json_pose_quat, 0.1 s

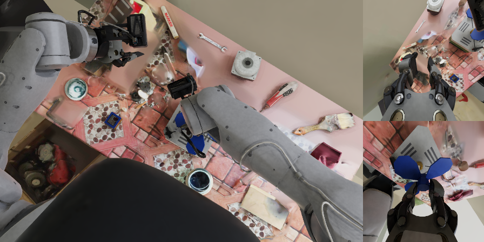R 336 31 137, 0 0 -100, 85 -53 0, 30. L 403 272 229, 54 -40 -74, -75 -62 -22, 23. Camera 198 8 1078, 13 8 -99, 54 -84 0
{"right": {"position": [0.336, 0.031, 0.137], "rotation": [0.000, 0.876, 0.482, -0.001], "gripper": 0.030}, "left": {"position": [0.403, 0.272, 0.229], "rotation": [0.053, 0.826, -0.433, 0.356], "gripper": 0.023}}

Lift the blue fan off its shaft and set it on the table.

{"right": {"position": [0.345, -0.006, 0.137], "rotation": [0.002, 0.877, 0.480, -0.001], "gripper": 0.000}, "left": {"position": [0.395, 0.260, 0.220], "rotation": [0.047, 0.808, -0.484, 0.334], "gripper": 0.022}}
